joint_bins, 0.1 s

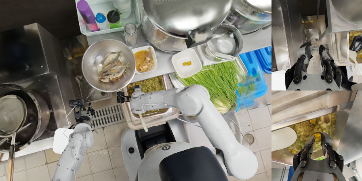R joints -172 104 128 -74 10 17 43, 404 30 -78, 30 -5 -95, 92 -24 31, 20. L joints 84 -11 -61 -123 13 27 -26, 402 325 59, 64 -12 -76, -15 -99 3, 23. Camera 344 61 1222, 5 -2 -100, -31 -95 0

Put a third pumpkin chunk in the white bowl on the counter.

143 119 131 108 128 127 128 16 109 125 126 129 135 112 100 44
